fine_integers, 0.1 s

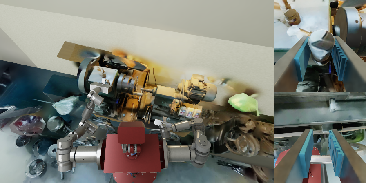R 309 -270 80, 35 -21 -91, -34 -94 9, 20. L 574 225 340, 72 -18 -67, -25 -97 0, 27. Camera -92 -20 1406, 48 -1 -88, -1 -100 0
30935,-26972,7965,28901,-4787,5887,1962,57432,22511,34016,27639,-3488,12207,2657

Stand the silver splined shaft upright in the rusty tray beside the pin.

30919,-26951,7951,28910,-4802,5915,1938,57031,22602,34128,27662,-3466,12301,1860
